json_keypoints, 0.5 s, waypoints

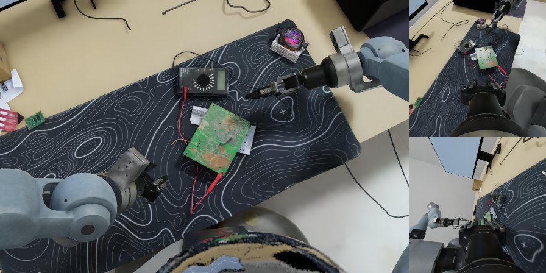R 397 -127 107, -12 97 -19, 20 -16 -97, 20. L 248 93 130, 26 -31 -91, -77 -64 0, 33. Camera 118 13 1028, 21 -3 -98, -13 -99 0
{"right": {"points": [410.8, -243.5, 129.7, 392.7, -123.3, 126.1, 400.6, -129.8, 87.8]}, "left": {"points": [216.7, 130.7, 239.3, 227.4, 76.2, 129.7, 267.9, 109.9, 129.6]}}

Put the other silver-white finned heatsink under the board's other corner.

{"right": {"points": [417.7, -241.1, 158.8, 399.1, -120.9, 156.5, 407.3, -127.0, 118.0]}, "left": {"points": [216.6, 130.6, 239.3, 227.2, 75.9, 129.7, 268.0, 110.0, 129.6]}}
